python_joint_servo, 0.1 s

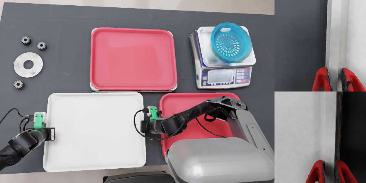R joints 11 168 -53 -41 -90 114, 268 46 74, 11 27 -96, -3 -96 -27, 8. L joints -8 88 -50 37 52 -50, 277 483 74, 28 0 -96, -2 -100 0, 10. Camera 183 206 1010, 27 -14 -95, -7 -99 13
right.servo_j([0.196, 2.931, -0.932, -0.711, -1.574, 1.984])
right.gripper.move(0.008)
left.servo_j([-0.141, 1.541, -0.881, 0.649, 0.905, -0.868])
left.gripper.move(0.010)

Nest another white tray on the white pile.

right.servo_j([0.176, 2.931, -0.945, -0.726, -1.570, 1.968])
right.gripper.move(0.000)
left.servo_j([-0.121, 1.547, -0.891, 0.666, 0.894, -0.876])
left.gripper.move(0.000)
